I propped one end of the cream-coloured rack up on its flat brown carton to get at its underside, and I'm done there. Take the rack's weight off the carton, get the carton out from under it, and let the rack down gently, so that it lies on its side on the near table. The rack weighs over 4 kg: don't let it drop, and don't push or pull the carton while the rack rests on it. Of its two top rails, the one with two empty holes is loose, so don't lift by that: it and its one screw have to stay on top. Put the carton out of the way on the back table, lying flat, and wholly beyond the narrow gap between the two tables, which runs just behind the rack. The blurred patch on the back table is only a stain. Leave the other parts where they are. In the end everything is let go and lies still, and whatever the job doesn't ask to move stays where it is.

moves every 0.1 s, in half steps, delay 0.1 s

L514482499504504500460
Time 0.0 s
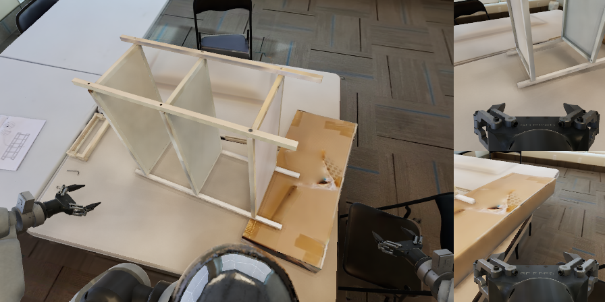C557 R641741325490559580599497515102e605707188 L380740356555558561574500433102e380695230

L528462498506506502460
L550432495512510503466e495474474
L566412494516514503486e492466470
L572406492516518505500
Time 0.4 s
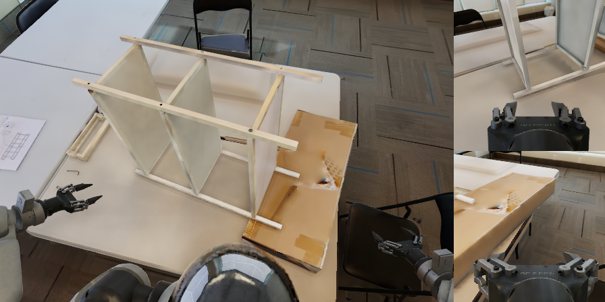C557 R641741325490559580599497515102e605707188 L387731355557555562571505430061e380693228

L574406494516518505500
L574404494516516503500
L574406492516516503500e493470482
L572406492516516503500e489464485
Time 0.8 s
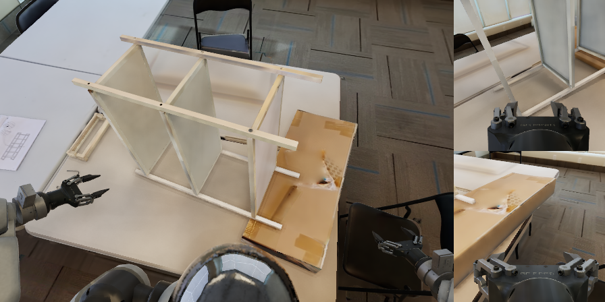C557 R641741325490559580599497515102e605707188 L401712354563549561563514424060e379690225

L572408490516516505500
L572406492518516505500
L574406492518516505500
L572404494516516503500e483474511
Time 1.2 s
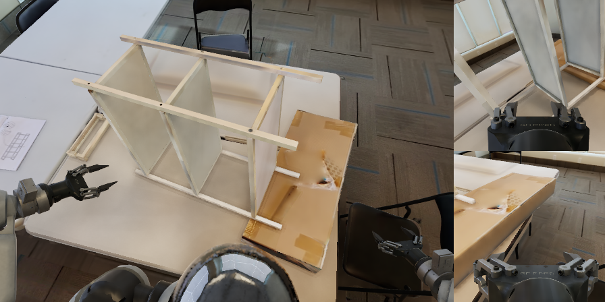C557 R641741325490559580599497515102e605707188 L414693352568544559554525420060e378686224

L572404492516518503500e479468515
L570410492516516505500
L572410494516516505500
L574408494518516505500
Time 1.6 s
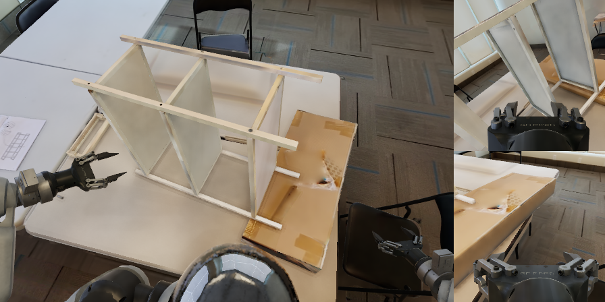C557 R641741325490559580599497515102e605707188 L428674351573538556545535418060e374682228

L574408496518516505500
L574410496516514505500e475472548
L574410496516514505500e473466552
L576416496516514505500
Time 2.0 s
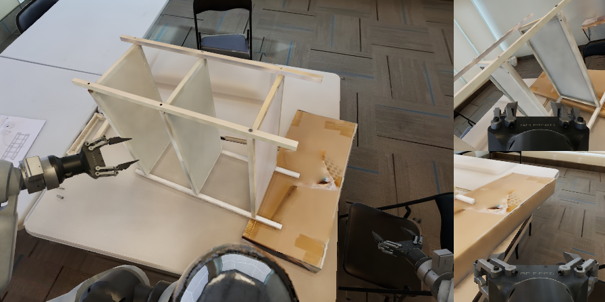C557 R641741325490559580599497515102e605707188 L444653350578534552534547418060e369678241

L578414498516514505500
L580416499516514505500
L582418499516514505500
L584422501516512507500
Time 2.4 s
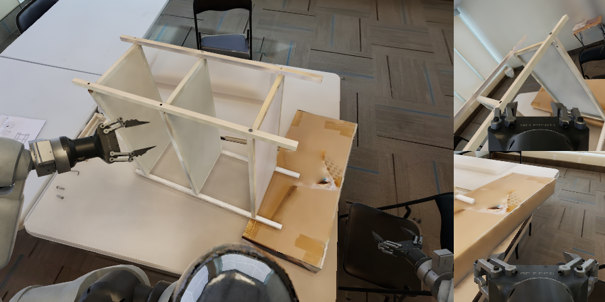C557 R641741325490559580599497515102e605707188 L458639351582531548525556421060e365672254

L586424503516512507500
L590430505516510507500
L591432509514508507500
L581446507512508505500
